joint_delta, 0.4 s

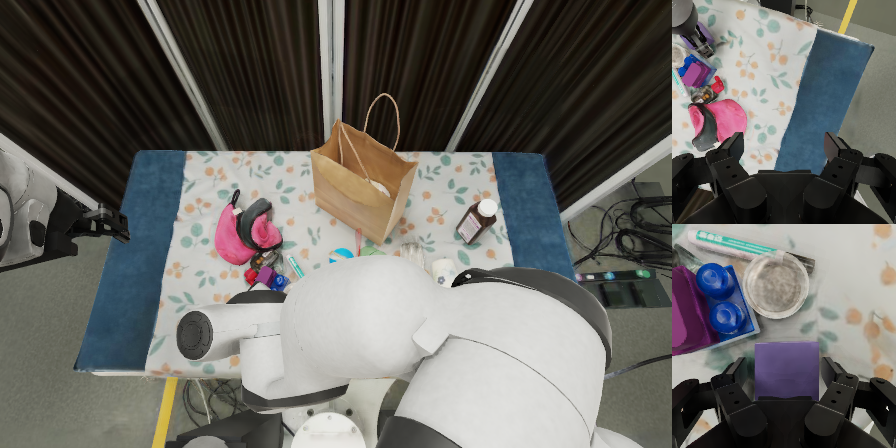R joints 14 27 38 -134 -55 142 94, 304 123 24, 18 -17 -97, -67 -74 1, 74. L joints 6 -24 12 -140 5 117 134, 398 379 310, 0 0 -100, -27 96 0, 80. Camera 195 -40 882, 39 2 -92, 1 -100 -2

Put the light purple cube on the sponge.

R499490502493502500499500
